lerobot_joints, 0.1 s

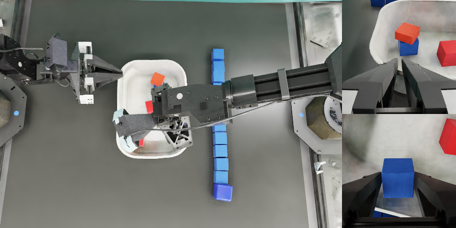R joints 4 24 2 0 66 -19, -28 -28 59, 1 -3 -100, 92 39 -1, 29. L joints 27 15 69 22 -70 -3, 97 118 75, 10 -97 -24, -99 -11 1, 0. Camera -137 -4 677, 21 -3 -98, 1 -100 4
{"right_j1.pos": 3.5, "right_j2.pos": 24.1, "right_j3.pos": 1.5, "right_j4.pos": -0.3, "right_j5.pos": 65.9, "right_j6.pos": -18.8, "right_grip.pos": 52, "left_j1.pos": 27.2, "left_j2.pos": 14.6, "left_j3.pos": 68.9, "left_j4.pos": 22.3, "left_j5.pos": -70.4, "left_j6.pos": -3.4, "left_grip.pos": 0}

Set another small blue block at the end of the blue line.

{"right_j1.pos": -2.2, "right_j2.pos": 15.5, "right_j3.pos": 4.1, "right_j4.pos": -0.5, "right_j5.pos": 70.2, "right_j6.pos": -36.0, "right_grip.pos": 31, "left_j1.pos": 27.2, "left_j2.pos": 15.0, "left_j3.pos": 68.7, "left_j4.pos": 23.0, "left_j5.pos": -69.4, "left_j6.pos": -3.5, "left_grip.pos": 0}
